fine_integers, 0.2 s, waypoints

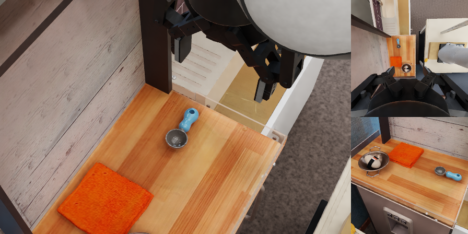R 333 6 344, 0 1 -100, -100 0 0, 85. Camera 198 302 782, 28 -44 -85, -84 -54 0
33276,612,34380,-22240,22152,110,8494

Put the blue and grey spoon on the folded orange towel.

35434,-2756,29380,-22240,22152,110,8494
